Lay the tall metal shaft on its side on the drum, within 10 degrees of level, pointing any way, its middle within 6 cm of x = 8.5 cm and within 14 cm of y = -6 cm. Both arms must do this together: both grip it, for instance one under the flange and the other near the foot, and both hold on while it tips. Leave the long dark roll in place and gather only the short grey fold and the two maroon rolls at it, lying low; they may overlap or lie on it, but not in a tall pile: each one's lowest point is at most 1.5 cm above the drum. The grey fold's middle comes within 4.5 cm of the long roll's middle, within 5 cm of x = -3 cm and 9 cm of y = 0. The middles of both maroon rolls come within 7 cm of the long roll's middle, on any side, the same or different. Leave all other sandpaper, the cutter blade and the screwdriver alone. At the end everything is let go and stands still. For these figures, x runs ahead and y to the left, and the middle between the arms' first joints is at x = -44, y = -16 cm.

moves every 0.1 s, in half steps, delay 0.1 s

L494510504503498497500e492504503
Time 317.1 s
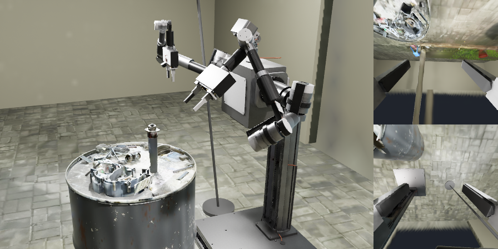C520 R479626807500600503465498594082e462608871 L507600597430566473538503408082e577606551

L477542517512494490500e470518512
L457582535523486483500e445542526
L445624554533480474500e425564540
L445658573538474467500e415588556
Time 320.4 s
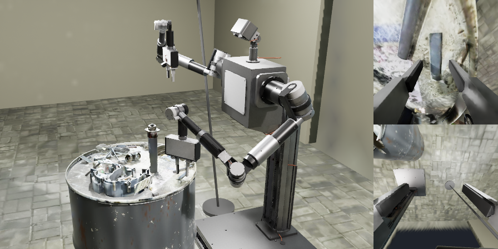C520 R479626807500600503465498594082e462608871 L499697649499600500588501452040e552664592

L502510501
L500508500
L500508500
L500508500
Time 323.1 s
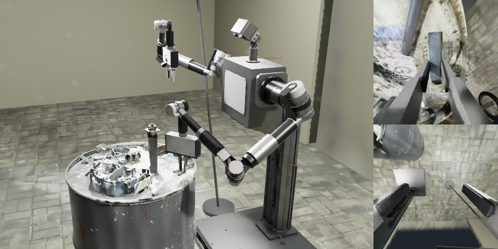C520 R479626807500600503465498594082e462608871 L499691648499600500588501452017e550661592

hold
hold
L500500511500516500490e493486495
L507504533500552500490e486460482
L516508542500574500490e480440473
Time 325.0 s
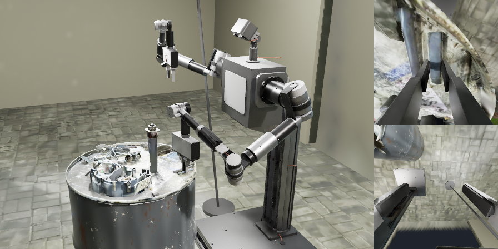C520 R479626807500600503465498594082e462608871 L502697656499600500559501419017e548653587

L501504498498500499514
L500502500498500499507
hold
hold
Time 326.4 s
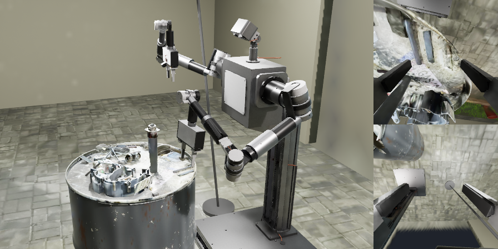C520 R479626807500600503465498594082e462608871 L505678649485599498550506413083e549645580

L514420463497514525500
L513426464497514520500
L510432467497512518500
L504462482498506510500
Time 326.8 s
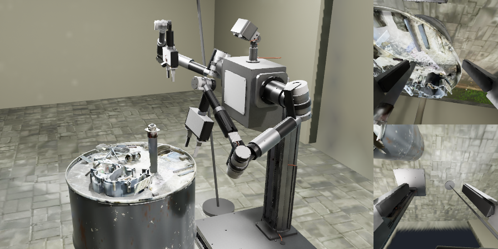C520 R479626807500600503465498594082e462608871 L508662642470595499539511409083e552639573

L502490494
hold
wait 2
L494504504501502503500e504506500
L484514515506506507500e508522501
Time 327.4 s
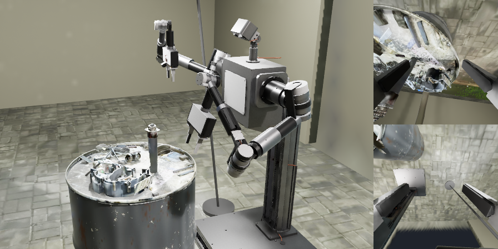C520 R479626807500600503465498594082e462608871 L507660641467595499538512408083e554639571

L469524531511512511500e518542503
L456536543516518515500e526560505
L445542550518522522500e538574508
L439544549515524527500e547586511
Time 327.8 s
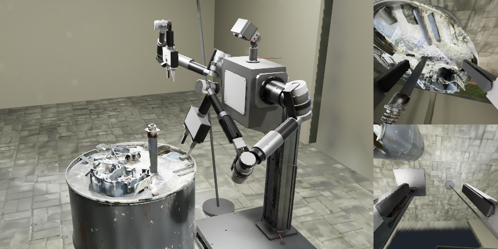C520 R479626807500600503465498594082e462608871 L497667650457589514523525406083e559649573

L437542549513526533500e558592516
L437540542511526538500e570596518
L441536531505522543500e580594521
L448532519498520544500e584588525
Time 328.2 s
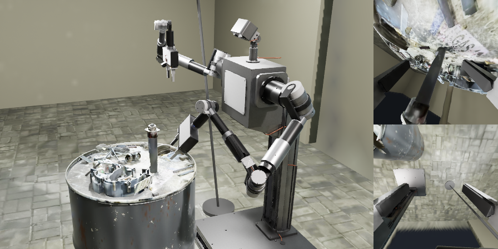C520 R479626807500600503465498594082e462608871 L482674659436571530495534406083e573667576

L458528510494518545500e590580528
L468526501490514543500e594572529
L481524493484510541500e592562528
L491520490481508538500e586550528
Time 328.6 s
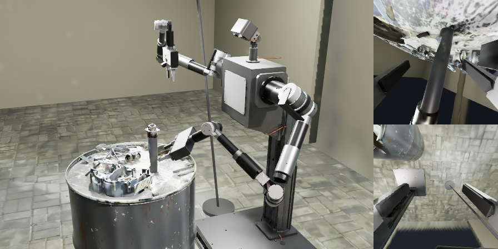C520 R479626807500600503465498594082e462608871 L474678660419548533474520406083e590682582

L500516489482506532500e576538525
L504512489484504526500e565528520
L505510491487504518500e550520515
L506508496492502510500e529510509
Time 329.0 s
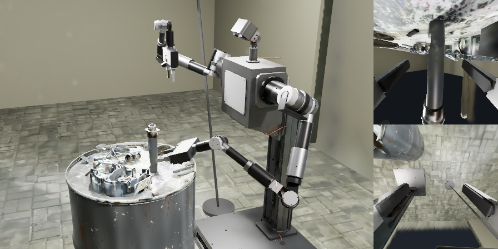C520 R479626807500600503465498594082e462608871 L474679658412535531467502406083e603689586

L503504499e511504504
hold
hold
hold
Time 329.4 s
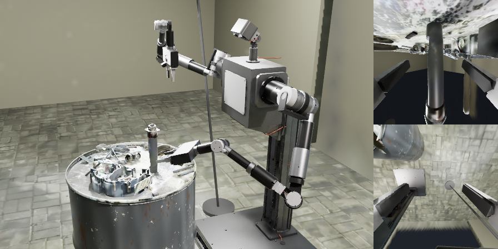C520 R479626807500600503465498594082e462607872 L474680657411534531467500406083e606690586

hold
R499496502e501498503
R499484504496502505500e505492508
R496466509489506513500e512484519
R496448516483508517500e520476531
R498432523477510521500e528470540
R502420529472512528500e535468548
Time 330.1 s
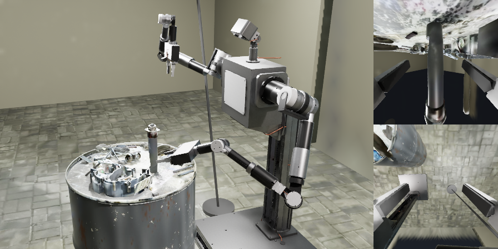C520 R478616810489599492470504595082e466603877 L474680657411534531467500406083e606690586

R509410538468514533500e544468553
R517402545465514536500e551472558
R530398552459512540500e558478562
R544398559455512545500e563490565
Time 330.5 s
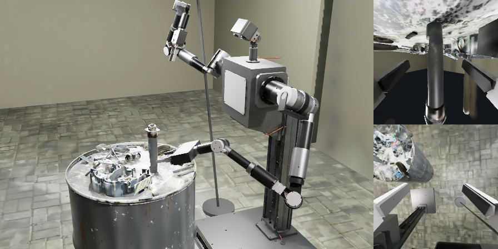C520 R482596820462588470475522594082e476598888 L474680657411534531467500406083e606690586

R556402568452512548500e566502563
R568412575449512549500e565516559
R581426580446510552500e563532554
R591442581445508556500e558548545
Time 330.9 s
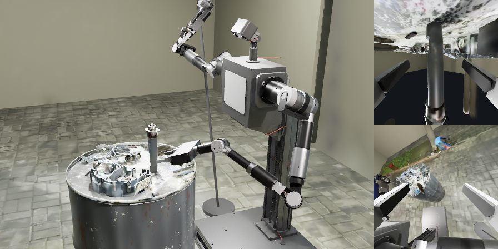C520 R496577835433553448470546584082e488601900 L474680657411534531467500406083e606690586

R596462581444506558500e549562535
R598482580441504559500e536574524
R600502576441502561500e524582511
R594522568441500559500e510584497
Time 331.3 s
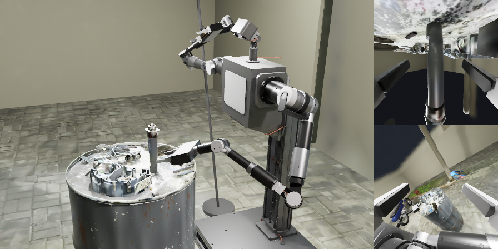C520 R517573852421496439449559562082e496614905 L474680657411534531467500406083e606690586

R586540560442500557500e491584484
R573554551444498558500e477578470
R560564540446496559500e461572457
R549570529447494555500e450562447
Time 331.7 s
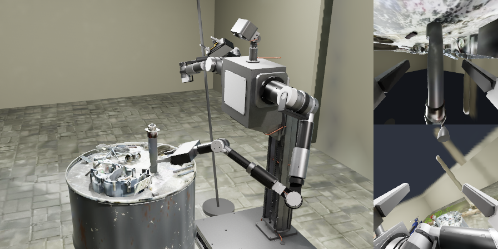C520 R533584862436441451424553537082e492630900 L474680657411534531467500406083e606690586

R536572518449492551500e444550438
R523572507451492550500e438536432
R511568498454492547500e435520428
R503562493458492544500e437508429
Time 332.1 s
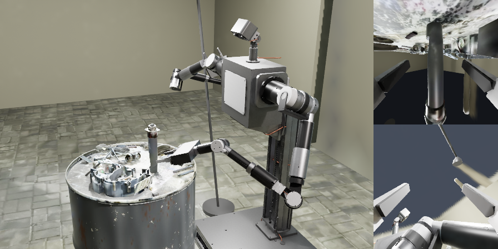C520 R538599864465410475407531517082e481638887 L474680657411534531467500406083e606690586

R496554488462490539500e439498430
R493546485468490535500e446490433
R491536484472492530500e452486439
R489528485476492525500e461482449
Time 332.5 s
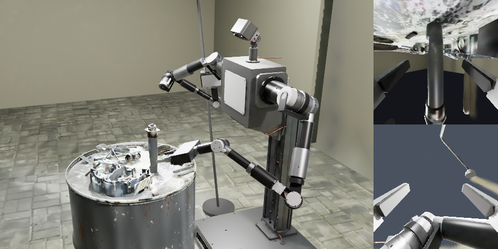C520 R537609861491400497401509506082e470637875 L474680657411534531467500406083e606690586

R490522486481494521500e469482458
R493516489488496515500e479486471
R496508494493496508500e489494483
Re497498492
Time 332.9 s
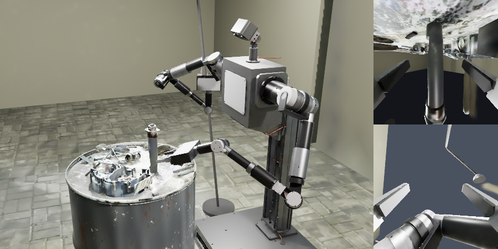C520 R535612859502400507400498502082e465634868 L474680657411534531467500406083e606690586

hold
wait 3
R501504503494498504500e496500494
R506520513477488517500e485492473
R508544524452474535500e470480444
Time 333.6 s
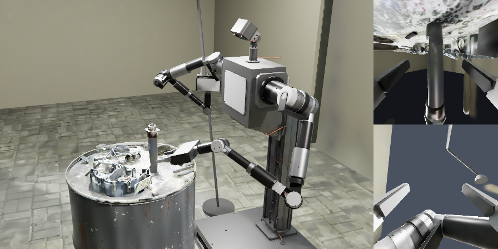C520 R535614859507401514400493499082e462632863 L474680657411534531467500406083e606690586

R502576529433462554500e457464415
R483612521419452568500e451444392
R451646499408444581500e453420371
R412670460398440590500e461394355
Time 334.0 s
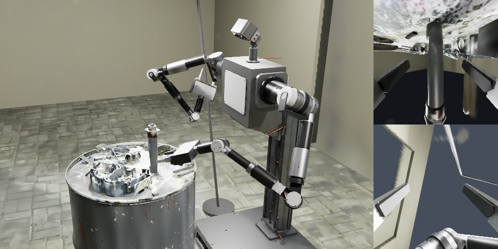C520 R532637864532438572420441485082e455620843 L474680657411534531467500406083e606690586

R371672406394436595500e477370346
R337650344394434595500e500352342
R324608288395436591500e526342347
R333554247401438582500e550342361
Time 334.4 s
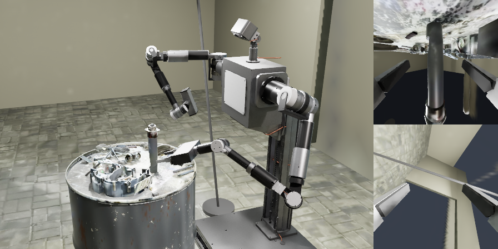C520 R501669834501526596478406526082e454594813 L474680657411534531467500406083e606690586

R361502229410440573500e569354374
R402466239422444560500e579374393
R442448273436452544500e576398418
R473446327454464532500e565426441
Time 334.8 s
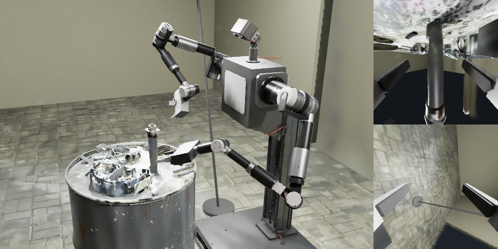C520 R478665781447563557496431572082e466568791 L474680657411534531467500406083e606690586

R491462398473478520500e541458464
R500486461491492507500e516486485
R498498493
hold
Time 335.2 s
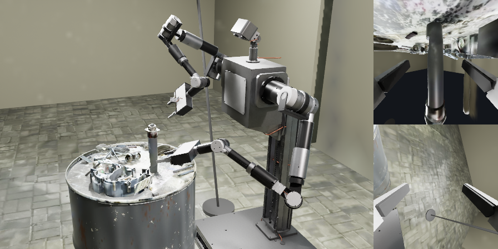C520 R478661768437564544494439579082e473561784 L474680657411534531467500406083e606690586

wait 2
R500502494e499502497
R497508475496494500500e497510492
R491514450491488501500e494522487
R490522426487484501500e491532479
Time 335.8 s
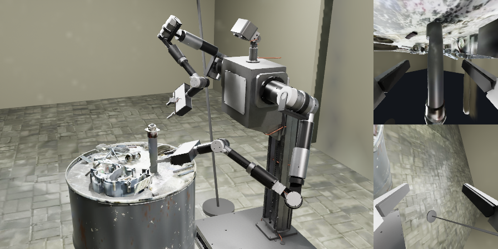C520 R476662763434564540492442581082e472563783 L474680657411534531467500406083e606690586

R492526403482480502500e491542473
R494526385480476501500e490552469
R496526370478476502500e489560466
R500522359475476503500e493566463
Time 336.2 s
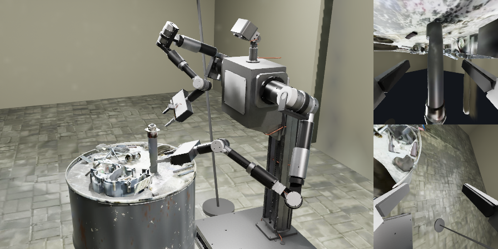C520 R473667739428567518479454586082e470573777 L474680657411534531467500406083e606690586

R506516353473476505500e495572462
R511508352470478506500e497574463
R513500353470480506500e501576464
R514492360470484506500e505576465
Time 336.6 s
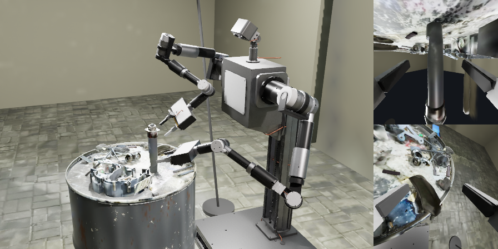C520 R474668707423563491466472589082e469588770 L474680657411534531467500406083e606690586

R515486371470486506500e508576467
R512480385472490506500e511572470
R508476398474494507500e512568473
R505474412478496507500e516564474
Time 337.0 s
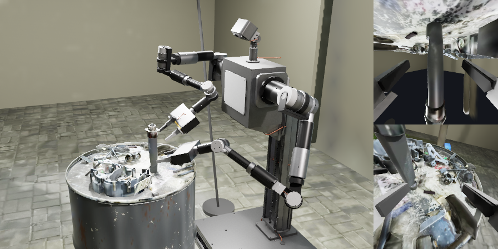C520 R475663681421554471459489591082e471603763 L474680657411534531467500406083e606690586

R503476429481498506500e517556479
R500478442483500504500e515548482
R499482457488500504500e514538486
R501488470490500503500e510528491
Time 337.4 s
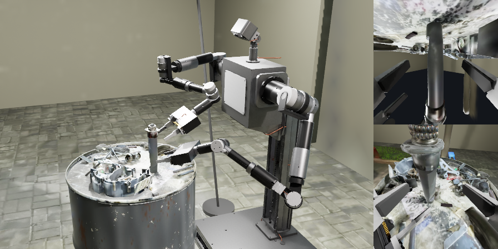C520 R475658669419547464459498591082e474613759 L474680657411534531467500406083e606690586

R499494485495500502500e507516494
R500498496e503506497
hold
hold
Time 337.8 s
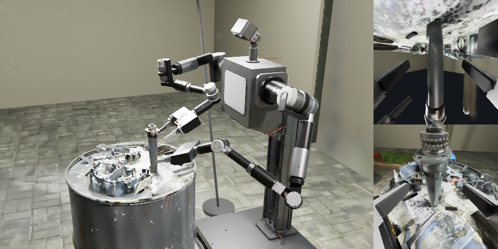C520 R475657667419545463459500591082e475616759 L474680657411534531467500406083e606690587

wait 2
R491506495 L492504503
R483512489 L483508506
R479514488 L480508507
R479514488 L480508507e495522537
R485508494e499522504 L488504504e502524539
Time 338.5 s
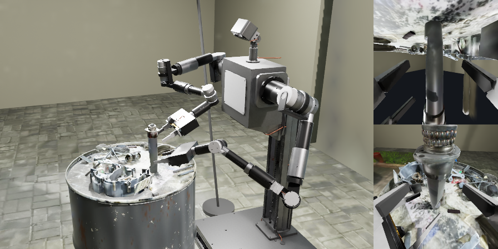C520 R472659663419545463458500591082e475617759 L471681658411533531467499406083e604691589

R488508493500502500478e500526504 L490506505503500499478
R483514489499502497478 L483508506500500500478
R479514488500500500495 L480508507500500500495e491514531
R484508492 L487504506e496518533
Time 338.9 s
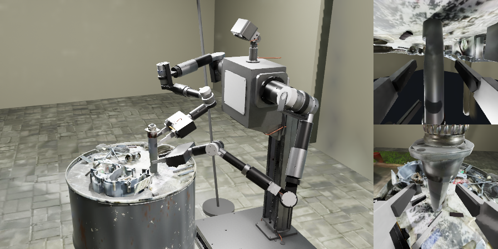C520 R469661661419545463458501591060e475621759 L467682660411534531467499406060e603694594

R483510494 L485506505
R479512492e497522507 L481508506
R487508495e500524506 L488504504
R498504499499500497460 L497500501500500500460e501510520
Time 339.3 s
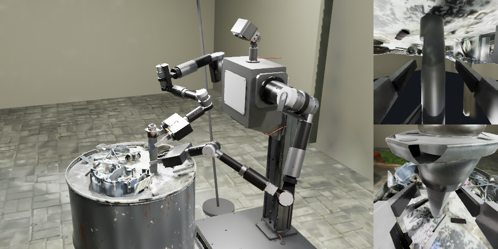C520 R465663660419545463459500591060e475623760 L465684660411534531468501405061e602696598

R500500500501500498460 L500500500500500500460e504510517
R498500499500500500464 L501500503502500501464
R500500500500500500463 L500500500500500500465
R500500500500500500463 L500502500500500500465
